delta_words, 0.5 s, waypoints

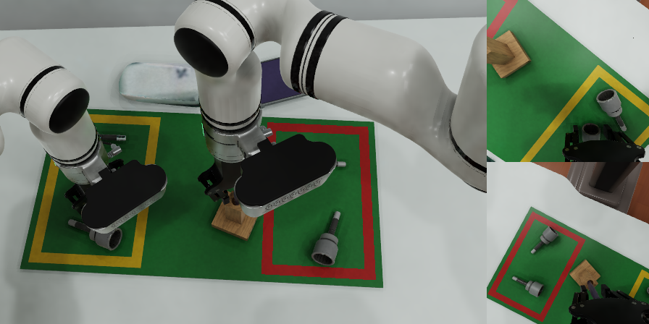R -9 654 267, 1 100 0, -89 1 -45, 29. L -199 738 289, -6 100 8, -80 0 -60, 46. Camera 763, 0 91 42, 100 0 0

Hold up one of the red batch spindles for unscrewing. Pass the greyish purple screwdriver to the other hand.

R right 16 up 77 near 9 tipaway 1 cw 6 open 13 L right 1 up 85 near 2 cw 1 open 1
